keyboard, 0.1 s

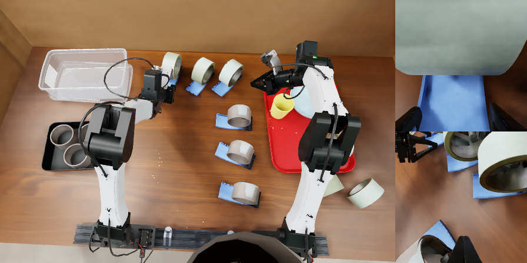R 195 756 502, -74 62 25, 59 43 68, 0. L -127 875 566, 18 65 73, 97 0 -24, 54. Camera 908, 0 92 39, 100 0 0

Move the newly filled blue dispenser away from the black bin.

L> a1 f7 s2 x41
